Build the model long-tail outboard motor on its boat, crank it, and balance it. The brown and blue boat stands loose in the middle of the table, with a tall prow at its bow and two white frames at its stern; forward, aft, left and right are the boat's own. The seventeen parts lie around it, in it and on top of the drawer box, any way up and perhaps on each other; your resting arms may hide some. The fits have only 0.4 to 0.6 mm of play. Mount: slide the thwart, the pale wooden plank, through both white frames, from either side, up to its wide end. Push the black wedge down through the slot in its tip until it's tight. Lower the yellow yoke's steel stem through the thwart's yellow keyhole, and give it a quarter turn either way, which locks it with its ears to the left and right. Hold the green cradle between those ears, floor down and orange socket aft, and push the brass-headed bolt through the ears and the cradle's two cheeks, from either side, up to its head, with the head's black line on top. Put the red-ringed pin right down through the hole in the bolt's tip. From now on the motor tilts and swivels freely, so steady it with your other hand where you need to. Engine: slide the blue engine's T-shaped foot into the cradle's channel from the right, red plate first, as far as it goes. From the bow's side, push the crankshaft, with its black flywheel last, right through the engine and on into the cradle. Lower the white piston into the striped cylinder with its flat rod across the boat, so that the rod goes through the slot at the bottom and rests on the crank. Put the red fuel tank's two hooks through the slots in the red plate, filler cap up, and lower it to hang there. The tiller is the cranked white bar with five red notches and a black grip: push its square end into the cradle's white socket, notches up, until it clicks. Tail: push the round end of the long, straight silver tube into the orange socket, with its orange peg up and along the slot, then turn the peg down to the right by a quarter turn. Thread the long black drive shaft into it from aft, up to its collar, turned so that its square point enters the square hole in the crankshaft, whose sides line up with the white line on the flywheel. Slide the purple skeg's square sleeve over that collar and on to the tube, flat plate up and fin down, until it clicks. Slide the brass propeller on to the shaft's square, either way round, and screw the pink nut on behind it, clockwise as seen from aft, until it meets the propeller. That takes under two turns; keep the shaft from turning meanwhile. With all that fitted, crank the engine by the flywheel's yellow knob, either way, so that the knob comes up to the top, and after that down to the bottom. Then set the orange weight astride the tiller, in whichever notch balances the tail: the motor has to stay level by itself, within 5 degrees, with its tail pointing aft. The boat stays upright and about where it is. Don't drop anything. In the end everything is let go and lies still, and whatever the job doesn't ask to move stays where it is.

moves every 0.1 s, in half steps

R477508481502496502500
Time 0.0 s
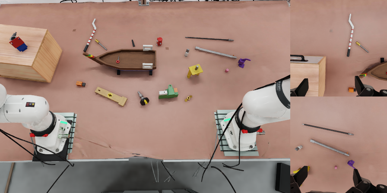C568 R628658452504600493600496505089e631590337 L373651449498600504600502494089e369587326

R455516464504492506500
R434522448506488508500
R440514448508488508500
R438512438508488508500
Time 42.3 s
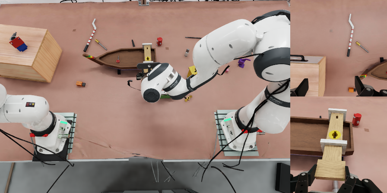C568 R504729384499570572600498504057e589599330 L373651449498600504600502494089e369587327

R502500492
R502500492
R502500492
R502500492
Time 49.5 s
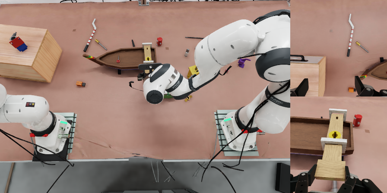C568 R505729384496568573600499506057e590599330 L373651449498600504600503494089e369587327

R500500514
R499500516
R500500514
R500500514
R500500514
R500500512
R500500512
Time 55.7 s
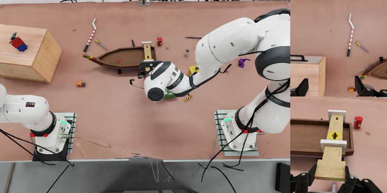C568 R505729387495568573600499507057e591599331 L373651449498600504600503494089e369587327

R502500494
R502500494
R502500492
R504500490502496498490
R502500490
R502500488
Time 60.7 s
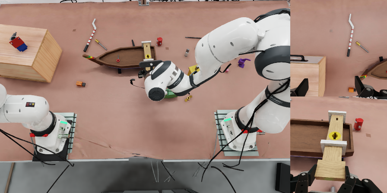C568 R505729388494567574600499509057e591599331 L373651449498600504600503494089e369587327

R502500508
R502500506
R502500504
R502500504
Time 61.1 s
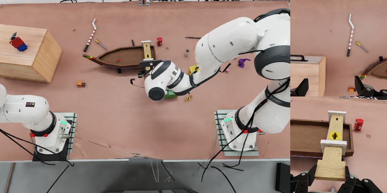C568 R505729389494567574600499509057e591599331 L373651449498600504600503494089e369587327

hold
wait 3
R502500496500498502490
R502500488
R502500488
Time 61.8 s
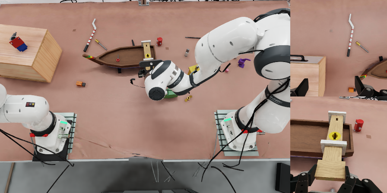C568 R505729389494566575600498510057e591599332 L373651449498600504600503494089e369587327

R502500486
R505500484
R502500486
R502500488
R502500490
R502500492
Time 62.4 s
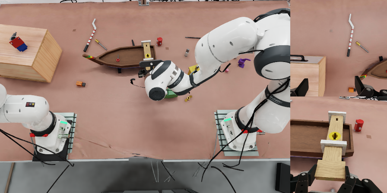C568 R505729389494566575600499510057e591599332 L373651449498600504600503494089e369587327

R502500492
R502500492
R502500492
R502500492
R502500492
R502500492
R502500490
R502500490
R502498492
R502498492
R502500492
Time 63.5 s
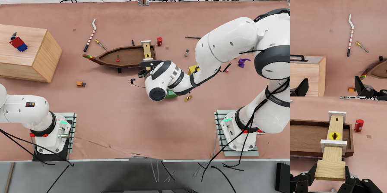C568 R505729389493566575599499510057e591599331 L373651449498600504600503494089e369587327

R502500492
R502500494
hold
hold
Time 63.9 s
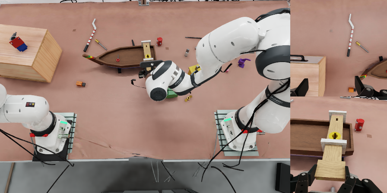C568 R505729389492567574599499511057e591598331 L373651449498600504600503494089e369587327

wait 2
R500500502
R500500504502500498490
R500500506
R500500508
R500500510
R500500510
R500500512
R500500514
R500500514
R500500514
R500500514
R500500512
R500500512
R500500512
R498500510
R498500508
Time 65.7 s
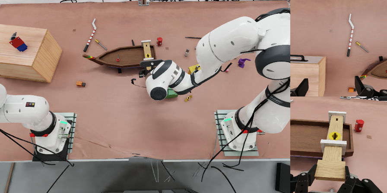C568 R505729390493566575599499511057e591599331 L373651449498600504600502494089e369587327

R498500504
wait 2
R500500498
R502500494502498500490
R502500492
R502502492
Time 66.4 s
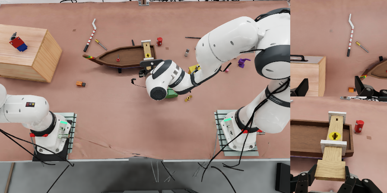C568 R505729390493566575599498511057e591599332 L373651449498600504600502494089e369587327

R502500492
R502500494
R500500494
R500500494
R500500494
R500500494
R500500494
R500500494
R500500494
R500500494
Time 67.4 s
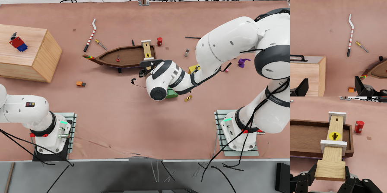C568 R506729390493566575599498512057e591599332 L373651449498600504600502494089e369587327

R500500494
R500500494
R500500494
R500500494
R500500494
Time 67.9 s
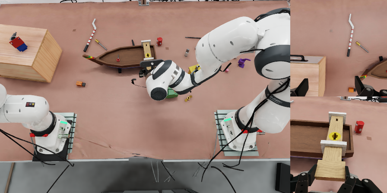C568 R505729390492565575599498512057e591599332 L373651449498600504600502494089e369587327

R500500494
R500500494
R500500496
R502500500502500500490
hold
R502500502
R500500506
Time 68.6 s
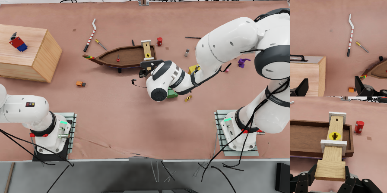C568 R506729390492565576599498512057e591599332 L373651449498600504600502494089e369587327

R500500508
R500500510
R500500512
R500500512
R500500512
R500500512
R500500512
R500500510
R500500510
R498500508
R498500506
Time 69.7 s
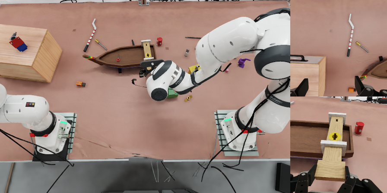C568 R506729391492564576599498512057e591599332 L373651449498600504600502494089e369587327

R498500506
R498500506
R498500506
R498500504
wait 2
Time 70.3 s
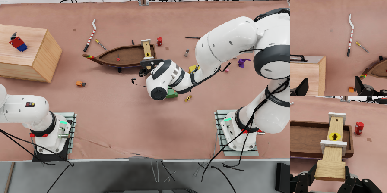C568 R505729392492564576599499512057e591599332 L373651449498600504600502494089e369587327

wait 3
R502500496
R502500496500498500490
R504500496
R504500494
R504500496500496500490
R504500496
R504500498
hold
R504500498
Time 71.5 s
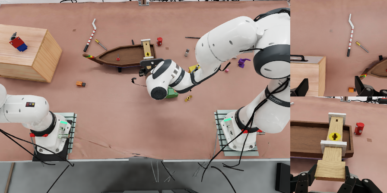C568 R505729392492564576599499512057e591599332 L373651449498600504600502494089e369587327

hold
R502500498
R502500498
hold
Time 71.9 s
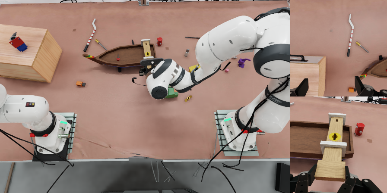C568 R505729393491564576599499513057e591599333 L373651449498600504600502494089e369587327

R502500496
R502500494
R500500492
R500500492
R500500492
R500500492
R500500492
R500500492
R502500492
R502500492
R502500492
R502500492
R502500492
R502500494
R500500494
R500500494
R500500498
R500500500
R500500504
R500500508
R500500510
R500500514
R497500516
R497500520
R497500524
R497500526
R497500526
R497500526
R497500526
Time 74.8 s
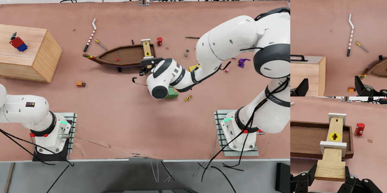C568 R506729393491564576599499513057e591599333 L373651449498600504600502494089e369587327

R497500526
R497500524
R497500520
R495500516
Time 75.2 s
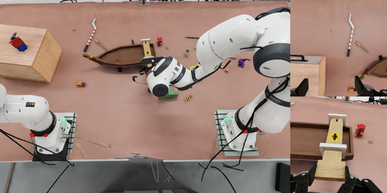C568 R506729395490565576599499514057e591599333 L373651449498600504600502494089e369587327

R496500510
R496500508
R496500506
R496500504
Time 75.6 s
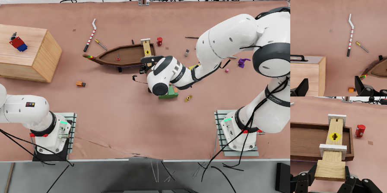C568 R506729396490565576599499514057e591599333 L373651449498600504600502494089e369587327

hold
hold
hold
hold
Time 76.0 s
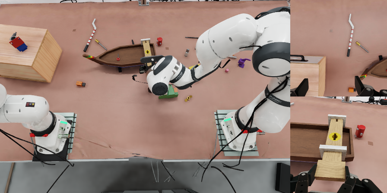C568 R505729397490565576599498514057e591599334 L373651449498600504600502494089e369587327

hold
R498500502
R500500508
R500500512
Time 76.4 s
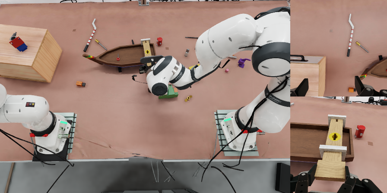C568 R505729397491564576599498514057e591600334 L373651449498600504600502494089e369587327

R499500516500498500490
R499500522
R499500526
R499500520
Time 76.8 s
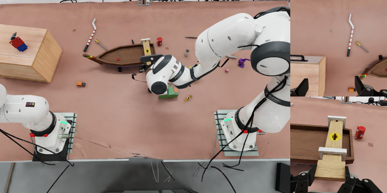C568 R505729399491564576599498513057e591600335 L373651449498600504600502494089e369587327

R499500518
R501500516
R501500516
R501500516
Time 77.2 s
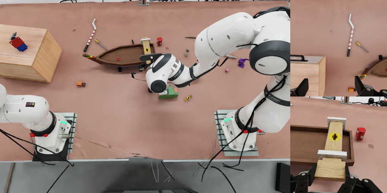C568 R505729401491564576599498513057e590600336 L373651449498600504600502494089e369587327

R502500514
R502500510
R502500508
R502500506
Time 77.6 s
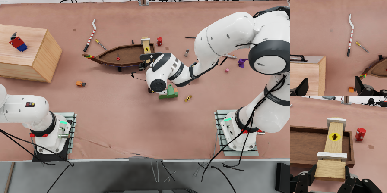C568 R504729402491564576599498513057e590601336 L373651449498600504600502494089e369587327

R502500504
hold
R502500496
R502500496
R502500496
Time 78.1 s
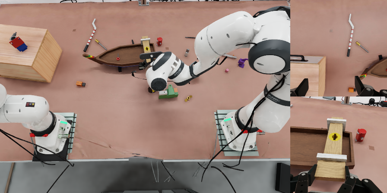C568 R504729403491564576599498514057e590601336 L373651449498600504600502494089e369587327

R502500496
R502500494
R502500494
R502500494
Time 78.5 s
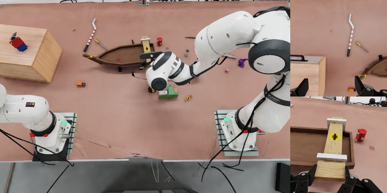C568 R504729403490564576599498514057e590601336 L373651449498600504600502494089e369587327

R502500496 L502500496500516500460
R502500498 L502500492498534502460
L506502488498548502460
L511502484498554502467
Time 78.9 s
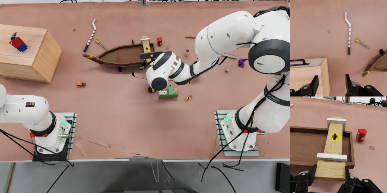C568 R504729403490564576599499514057e591601336 L373651449498600504598503478051e369587327

L519506481498556502482
L525508479498556502491
L533512475498556502500
L539514475498556502500
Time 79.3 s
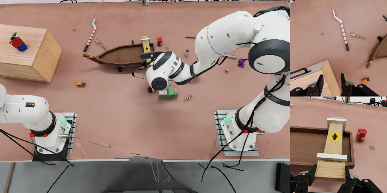C568 R504729403490564576599499514057e591601336 L376652448498600503588503452037e370587326

L545518476498558502500
L549518476500558500500
L555522478500558500500
L559524480502558500500
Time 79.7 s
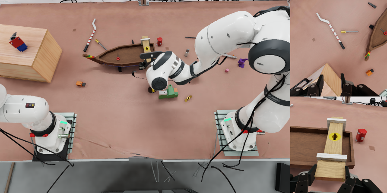C568 R505729403490564576599498514057e591601336 L383655447498600502570503428037e371587326

L565528482502556500500
L569532484502556500500
L573534485500556500500
L575538487500558500500
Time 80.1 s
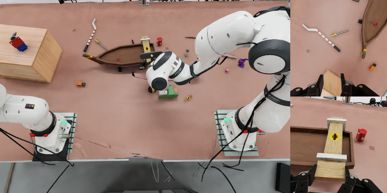C568 R505729403490564576599498515057e591601336 L394659445498600502546502411037e372587326

L578544493500558500500
L582550497500558500500
L586556503500556500500
L586558505500556500500
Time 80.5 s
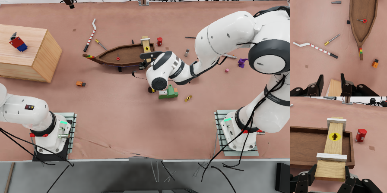C568 R505729403490564576599498515057e591601336 L406665444498600501519502402037e374588327

L562546506500540500500
L560546506500540500500
L560548508502542500500
L552542508502536500500
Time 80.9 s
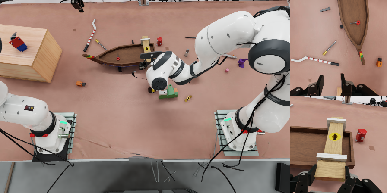C568 R505729403490564576599498515057e591601336 L415671444499600501501501400037e376589331

L560548508502538502500
L564554508502542502500
L558550510502538502500
L560554510502538502500
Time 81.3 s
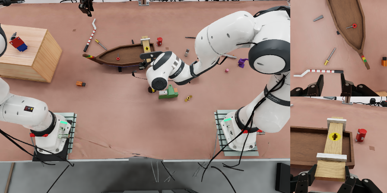C568 R505729403490564576599498515057e591601336 L426678444500600501480501402037e378591335

L564558514502540502500
L558552514502538502500
L563556516502540502500
L567558518502542502500
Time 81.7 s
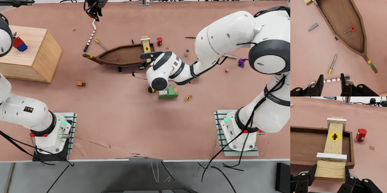C568 R505729403490564576599498515057e591601336 L435687444500600500462500408037e381593339

L563554520502538502500
L567560522502540502500
L569562524502540502500
L565562524502540500500
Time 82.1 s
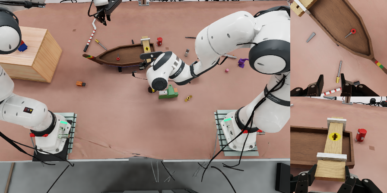C568 R505729403490564576599498515057e591601336 L444695445499600500445500417037e384597345

L567566524500540500500
L567568524500540500500
L567568524502538500500
L569572526502538500500
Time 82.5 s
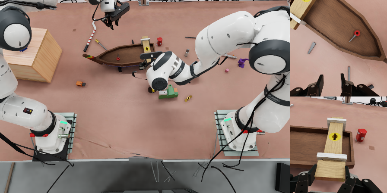C568 R505729403490564576599498515057e591601336 L453705446499600500430499429037e388602352

L569574524502540500500
L567574524502540500500
L565576524502540498500
L565578524500540498500
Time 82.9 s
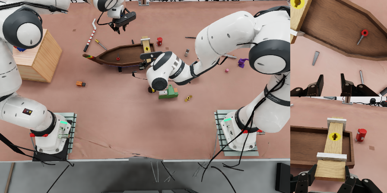C568 R505729403490564576599498515057e591601336 L462716447499600500417499444037e392609358

L549558524500530498500
L543552524502526498500
L539548523502524498500
L537544519502524498500
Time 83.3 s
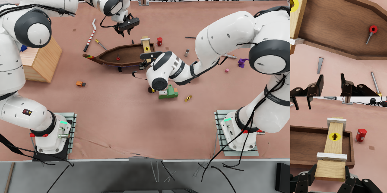C568 R505729403490564576599498515057e591601336 L468725448499600499411499455037e395615363

L537544517502522500500
L535542517502520498500
L535542517502520498500
L533542517502520498500
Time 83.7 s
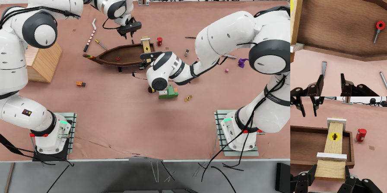C568 R505729403490564576599498515057e591601336 L471731449499600499407499463037e397620366

L533542517502520498500
L533544517502520498500
L535546517502520498500
L529534517502516498500
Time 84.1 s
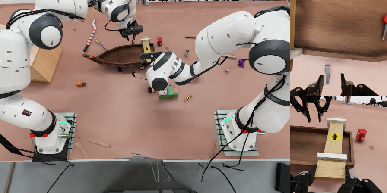C568 R505729403490564576599498515057e591601336 L475737450499600498404499471037e399625368

L523532515502512498500
L517530515504508498500
L514530512504506498500
L512528510502506498500
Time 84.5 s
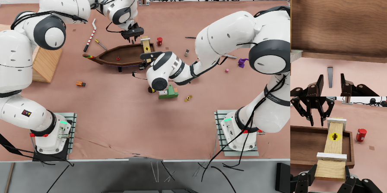C568 R505729403490564576599498515057e591601336 L476741450499600499403499474037e400628370

L512526510
L512524510
L512522512504506498500
L512522510504506498500
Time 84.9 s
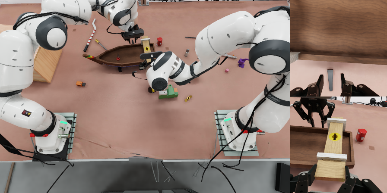C568 R505729403490564576599498515057e591601336 L477745450500600498403499475037e401630371

L510518510
L510512510
L508508510
L508504510
